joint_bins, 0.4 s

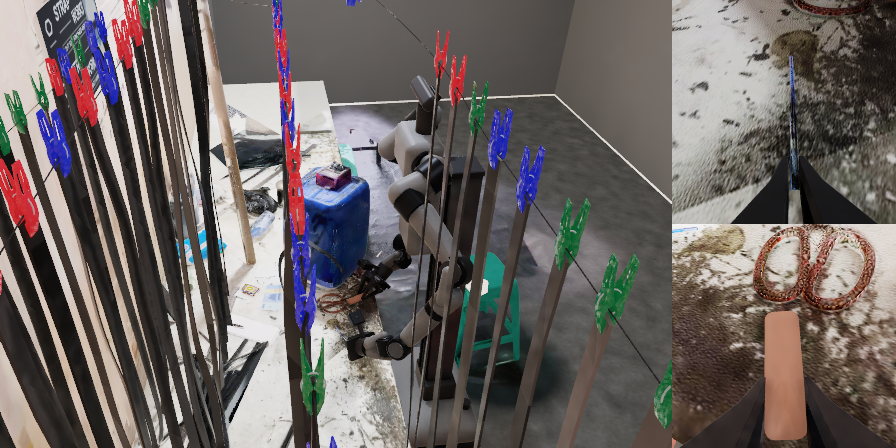R joints 51 35 -33 -116 -6 5 14, 165 21 14, 68 38 -63, 41 -91 -9, 23. L joints 27 63 -15 -89 7 -34 -34, 233 250 12, 38 -72 -58, -90 -42 -8, 7. Camera 381 1594 1405, -6 -82 -56, -100 8 0

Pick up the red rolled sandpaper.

128 128 129 128 128 127 127 0 127 129 128 128 128 129 128 63
